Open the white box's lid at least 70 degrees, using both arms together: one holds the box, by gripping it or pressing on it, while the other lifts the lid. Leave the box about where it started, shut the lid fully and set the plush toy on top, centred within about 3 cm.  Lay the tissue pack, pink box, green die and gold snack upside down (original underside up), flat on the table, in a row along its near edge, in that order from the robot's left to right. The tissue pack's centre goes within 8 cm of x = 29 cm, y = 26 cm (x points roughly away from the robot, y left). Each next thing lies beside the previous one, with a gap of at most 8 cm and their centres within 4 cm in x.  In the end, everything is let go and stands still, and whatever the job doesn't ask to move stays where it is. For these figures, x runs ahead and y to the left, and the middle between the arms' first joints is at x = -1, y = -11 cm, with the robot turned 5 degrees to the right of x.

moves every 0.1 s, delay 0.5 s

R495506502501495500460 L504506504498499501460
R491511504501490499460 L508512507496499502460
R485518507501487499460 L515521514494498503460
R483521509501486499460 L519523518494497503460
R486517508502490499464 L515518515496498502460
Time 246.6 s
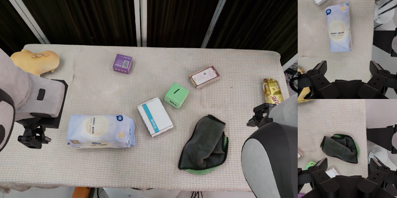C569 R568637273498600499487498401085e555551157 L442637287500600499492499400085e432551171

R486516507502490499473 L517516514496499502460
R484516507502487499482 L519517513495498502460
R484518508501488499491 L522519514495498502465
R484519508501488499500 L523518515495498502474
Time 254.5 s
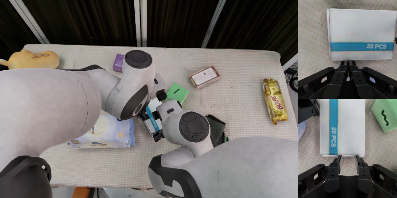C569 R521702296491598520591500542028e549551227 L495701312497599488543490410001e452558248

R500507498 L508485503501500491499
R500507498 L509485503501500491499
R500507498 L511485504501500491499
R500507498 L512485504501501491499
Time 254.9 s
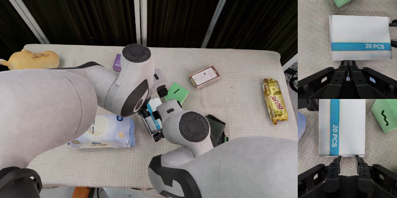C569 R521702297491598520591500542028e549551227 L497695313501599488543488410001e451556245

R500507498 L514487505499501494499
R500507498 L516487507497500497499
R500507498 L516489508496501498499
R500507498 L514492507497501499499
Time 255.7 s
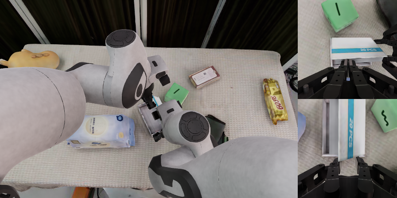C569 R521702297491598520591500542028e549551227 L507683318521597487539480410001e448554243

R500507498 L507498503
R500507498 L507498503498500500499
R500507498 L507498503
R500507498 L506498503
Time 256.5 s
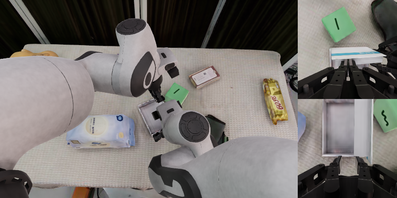C569 R521702297491598520591500542028e549551227 L513682321522596484539476411001e449556246

R500507498
R500507498
R500507498
R500507498
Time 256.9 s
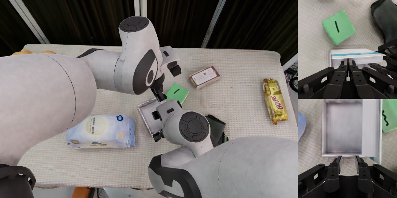C569 R521702297491598520591500542028e549551227 L514682321522596484539476411001e449556246

R500507498 L498494501500502500499
R500507498 L496489503499503501499
R500507498 L504486508498502505499
R500507498 L512487511497502507499
R500507498 L523499512496501508499
R500507498 L523509512496500507499
R500507498 L504518505498500504499
R500507498 L487519496
R500507498 L471517488502500501499
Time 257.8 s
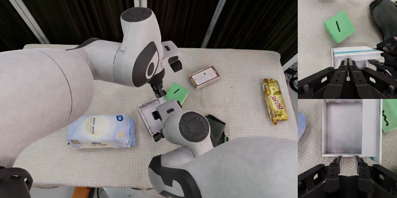C569 R521702297491598520591500542028e549551227 L514677323517597482537476410001e450557247

R500507498 L471515486
R501507498 L485509490
R500507498 L487514493503500500499
R500507498 L486519494504500501499
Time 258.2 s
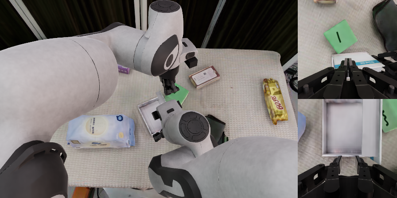C569 R521702297491598520591500543028e549551227 L518682325509597477539475411001e454562253

R500507498 L486519491503500501499
R500507498 L492515495503500501499
R500507498 L496512499
R500507498 L495515497502500501499
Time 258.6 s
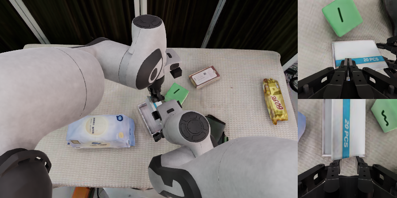C569 R521702297491598520591500543028e549551227 L510686322508598479539478411001e452559250

R501507498 L496515498
R500507498 L498508500502500500499
R500507498 L499506500
R500507498 L499507499
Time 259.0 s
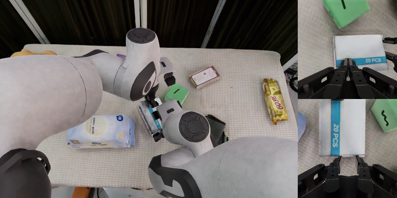C569 R521702297491598520591500543028e549551227 L505694319506598484539483410001e452559251

R500507498 L500509499501500501499
R500507498 L500509500
R500507498 L501506500
R500507498 L500504501
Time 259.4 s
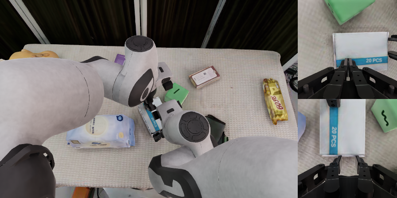C569 R521702297491598520591500543028e549551227 L503698319506599485539484409001e452560252

R500507498 L500505501
R500507498 L500504501
R500507498 L501503501
R500507498 L501503501
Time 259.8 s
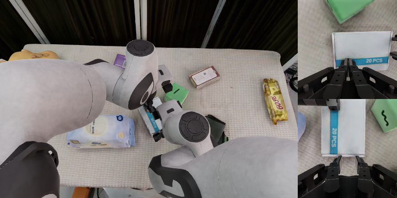C569 R521702297491598520591500543028e549551227 L503701318505599486539485409001e453561252

R500507498 L501503501
R501507498 L501503501
R501507498 L501503501
R500507498 L501503501
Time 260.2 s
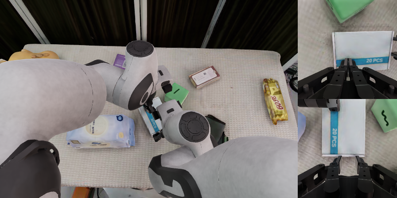C569 R521702297491598520591500543028e549551227 L503701319505599486539485409001e453561252

R500507498 L501503501
R500499498498500500500 L501493501
R500491498498501501500 L500484501501500499499
R500487498496505503472 L495471498502501497499
R500486499495509504472 L490465494502502494499
R499492498495508504475 L488470493501501494499
R497494499495508505484 L483476493501501494499
R497494498494509506493 L480478492502502494499
R498493499494509506500 L476477491502502493499
R497493499494510506500 L474479490502502493499
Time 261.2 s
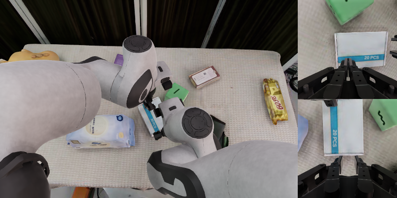C569 R522698296489598517593504537021e552550223 L502693319508599488538486408001e451557248

R496494497493510506500 L474484490502502493499
R496494498493509506499 L471487489502501493499
R496493499493509506499 L469489489502501493499
R496494498493510505499 L469491489502502493499
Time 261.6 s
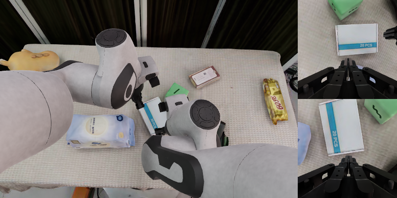C569 R521695295484598511596513523001e553548220 L494682317516598491535485407001e445551237

R495494498494510505499 L469493490502502493499
R495493498494509505499 L469496489502502493499
R495494497493510506499 L469497489503502493499
R496494498493510506499 L469499489503502493499
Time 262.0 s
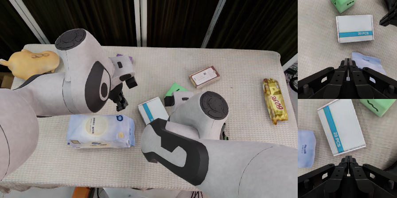C569 R520692294476597504597524505001e553547218 L480675313527596493531485406001e441546225

R496494498493510506499 L469500489502502493499
R495493498492510506499 L469502490502502493499
R495493499493508505499 L473502492502501494499
R495494499492509505499 L473504491503502493499
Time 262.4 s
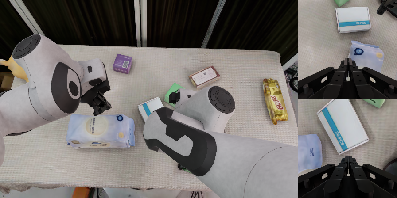C569 R518690293468595499594531487001e553547216 L467673310535593495527485405001e438544219

R494494497491512506499 L472504490503503492499
R495495498493509505499 L475504492502501493499
R494494499493509506499 L476506492502501493499
R492493498490512507499 L476507493503502492499
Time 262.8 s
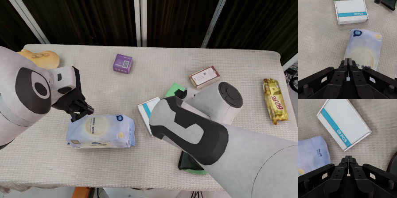C569 R516688292461592495589536472001e554547216 L454674307543590497524485404001e435544216

R495494500493508505499 L480506494502502493499
R495496501493508505499 L479506495503502493499
R491495499490512507499 L481506495503503492499
R489495500488513509499 L472510492503502490499
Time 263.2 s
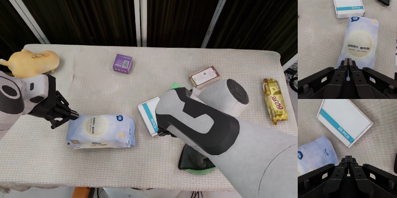C569 R514686291452587491579539453001e555547216 L442676303552585498519486403001e432544218

R491495501488513508499 L472511492504502490499
R489497502488513508499 L480509496504502490499
R489498503488513508499 L484509495503503490499
R489501504488513508499 L485510496504503490499
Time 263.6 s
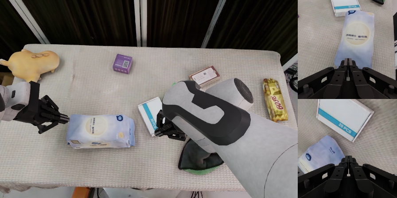C569 R511683291444582490569539439001e555547216 L434679300560580499515488402001e429545222

R490502505488513508499 L487510497504502490499
R491504504488512508499 L493509497504502490499
R493504504488512508499 L495509498504502490499
R496503503493507505499 L498505500502501494499
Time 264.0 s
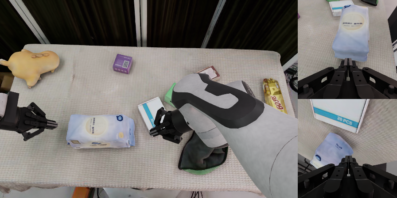C569 R507682291432572489549534420001e557548220 L423683297571571500510490401001e422548230

R496503503493507505499 L500505501502501494499
R494502503491510506499 L503504501503502493499
R497504502493507505499 L502506500502501494499
R499504502493507505499 L502507501502501495499
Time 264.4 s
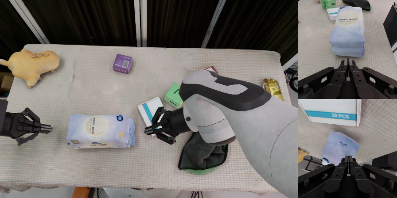C569 R502683292421560491526521406001e560550226 L418688294581558501505494400001e415554240

R496502503491509506499 L505502502503502494499
R495503502492508505499 L504502502503502493499
R497505500494505504499 L502505501502501495499
R497503501495505504499 L503503502502500496499
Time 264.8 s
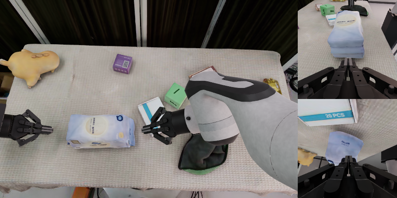C569 R501684293416554495514513402001e562552230 L418691294586551500503496400001e411558246

R498502501497503503499 L503500502502500497499
L501500502
hold
hold
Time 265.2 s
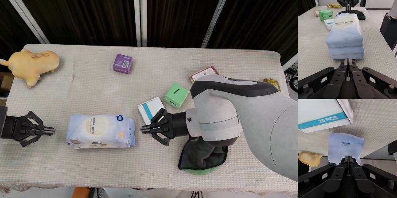C569 R500685294412548499503503400001e563554233 L420692294589545499500498400001e409561249

hold
hold
hold
hold
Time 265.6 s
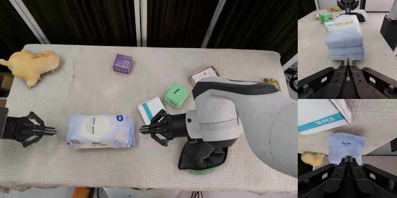C569 R499686294411545500500500400001e564555234 L420692294591542499499500400001e407563251

hold
R495503501 L506503500
R491506502 L511506500
R486511503500499499499 L516511499500499501499
R484512504 L516512499
R485509504 L515509499500498501499
R487506503500500500499 L513506500
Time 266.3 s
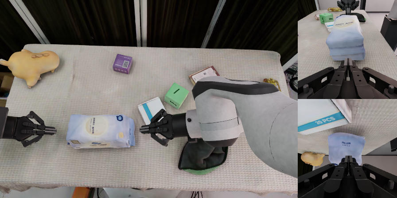C569 R499686294411545500500500400001e564555235 L421692294591542500500500400001e407563251

R493504501 L507504500
R493502501 L507501500
R493501501501500500499 L507500501
R493501501 L507500500
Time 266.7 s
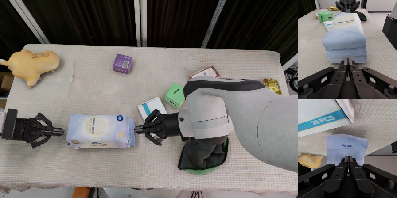C569 R492690295411546498502500400001e563558239 L428696294591542501501500400001e409563252

R493501501 L507501500
R493501500 L506500500
R493501500 L507500500
R491501500 L508500500
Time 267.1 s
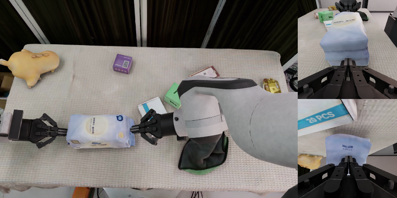C569 R490690295411545498502500400001e563559241 L430697294591542502502500400001e409563253

R490500500 L510500500
R491500500 L509500499
R492500499 L509500499
R492500499 L509500499
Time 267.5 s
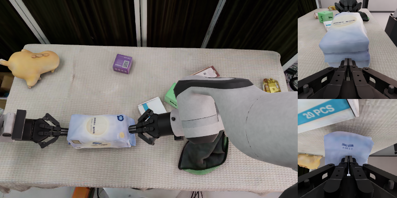C569 R488691295411546498502500400001e562559241 L433697294591542502502500400001e410563252

R492500498 L509500499
R492500498 L509500499
R492500498 L509500499
R492500498 L509500499
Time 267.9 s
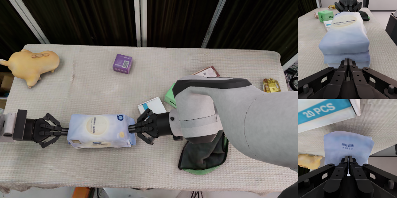C569 R487691296411546498502500400001e562559241 L433697294590543502502500400001e411562252

R492500498 L509500499
R491493499496500501499 L509493499496500499499
R490485499493500501499 L510485499493500498499
R489481500487499501499 L508480498487501497499
R488481499482499501499 L507480497482502496499
R485486499480499502499 L504484497480502495499
R484488499481500503499 L503486498480501495499
R481490497481500503499 L501487496481500494499
R480490497481500503499 L499488496481500493499
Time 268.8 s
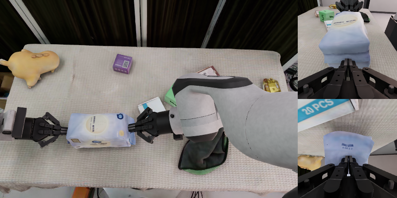C569 R487687296411546495500490401001e562559240 L433693294590543499504490401001e411562251

R478491496481501503499 L497488496481499493499
R476492496481501504499 L496489496481499492499
R475494495482502504499 L495490496482498493499
R474493496482503504499 L494490496482497492499
